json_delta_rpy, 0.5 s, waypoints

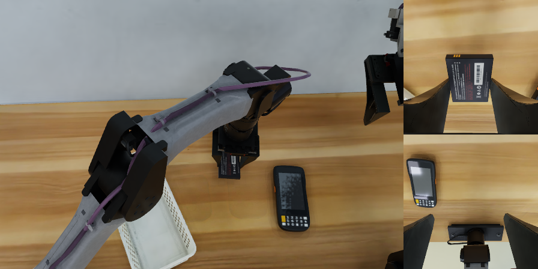R 265 -316 246, 29 1 -96, -1 -100 -1, 87. L 286 -38 65, 15 4 -99, -11 -99 -6, 49. Camera -64 74 723, 54 -7 -84, -7 -100 3

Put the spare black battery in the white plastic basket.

{"right": {"position": {"x": -4.1, "y": 40.6, "z": -47.3}, "rotation": {"roll": -0.3, "pitch": 6.7, "yaw": -3.9}}, "left": {"position": {"x": -6.1, "y": 40.9, "z": 61.0}, "rotation": {"roll": -3.4, "pitch": 0.2, "yaw": 6.5}, "grip": 0.06}}
